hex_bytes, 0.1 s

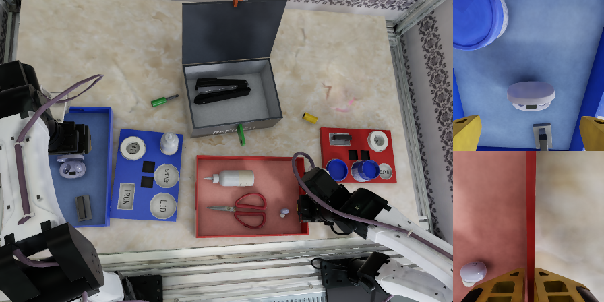R 367 823 41, 0 100 8, 100 0 2, 4. L -223 749 164, -1 100 0, 100 1 9, 72. Camera 860, 18 96 22, 98 -19 0

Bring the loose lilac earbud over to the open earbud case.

8027FB802800800800FFF8008008008008008003A9
